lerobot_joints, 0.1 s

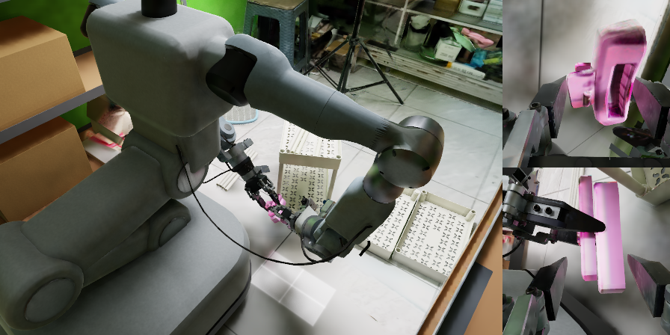R joints -26 11 -90 96 95 19 -38, 152 -225 161, 29 79 -54, 27 -61 -75, 54. L joints 13 -68 87 -99 -144 -11 -11, 177 -202 152, -2 -76 -65, 18 -65 74, 52. Camera -498 -622 1054, 59 45 -67, 61 -79 0
{"right_j1.pos": -26.2, "right_j2.pos": 11.3, "right_j3.pos": -89.7, "right_j4.pos": 95.6, "right_j5.pos": 94.7, "right_j6.pos": 19.0, "right_j7.pos": -37.8, "right_grip.pos": 54, "left_j1.pos": 13.3, "left_j2.pos": -68.1, "left_j3.pos": 86.9, "left_j4.pos": -99.3, "left_j5.pos": -143.8, "left_j6.pos": -11.3, "left_j7.pos": -11.4, "left_grip.pos": 51}

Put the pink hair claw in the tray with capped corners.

{"right_j1.pos": -26.3, "right_j2.pos": 12.0, "right_j3.pos": -89.6, "right_j4.pos": 95.5, "right_j5.pos": 95.0, "right_j6.pos": 19.4, "right_j7.pos": -37.2, "right_grip.pos": 49, "left_j1.pos": 13.3, "left_j2.pos": -68.1, "left_j3.pos": 86.9, "left_j4.pos": -99.3, "left_j5.pos": -143.8, "left_j6.pos": -11.3, "left_j7.pos": -11.4, "left_grip.pos": 10}
